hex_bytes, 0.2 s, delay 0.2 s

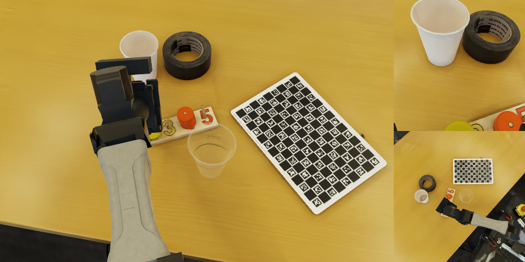R -108 670 424, 8 63 78, 99 -11 -1, 33. Camera 755, -1 86 51, 100 1 0

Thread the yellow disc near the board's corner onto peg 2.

7D57FB8207F57CC7E4FFF
